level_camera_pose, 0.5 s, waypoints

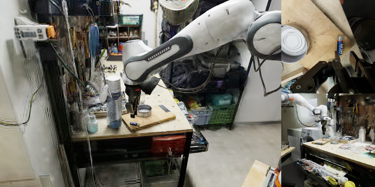R -29 482 759, 0 100 0, -33 0 -94, 26. Camera 564, 0 44 90, 100 -1 0
R493621440500600500467500406026

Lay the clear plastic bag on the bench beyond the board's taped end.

R501616462500600500447500415026
